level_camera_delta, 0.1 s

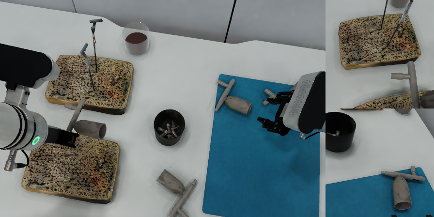R 220 711 333, -40 80 44, 46 -24 85, 41. L -176 638 249, 12 94 31, 96 -3 -29, 9. Camera 775, 0 90 43, 100 0 0

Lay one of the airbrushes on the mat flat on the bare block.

R471513516500499500501 L464505545496513497491
